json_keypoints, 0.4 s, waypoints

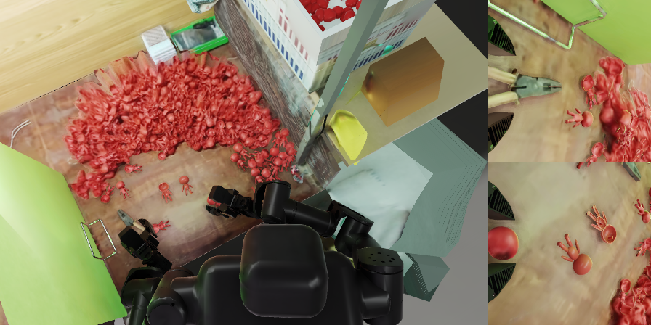R 308 182 22, 27 64 -72, 92 -39 0, 49. L 215 472 22, 54 55 -63, 68 -73 -5, 66. Camera 66 59 1220, 31 0 -95, -4 -100 -1
{"right": {"points": [275.8, 105.4, 108.5, 276.1, 195.1, 21.8, 339.3, 168.5, 21.6]}, "left": {"points": [150.1, 405.4, 98.2, 244.6, 440.6, 20.3, 186.0, 502.9, 24.4]}}

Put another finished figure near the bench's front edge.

{"right": {"points": [296.9, 93.0, 156.5, 321.9, 176.7, 67.3, 377.7, 136.7, 72.0]}, "left": {"points": [150.6, 385.4, 154.1, 242.4, 426.8, 75.7, 178.6, 485.1, 79.6]}}
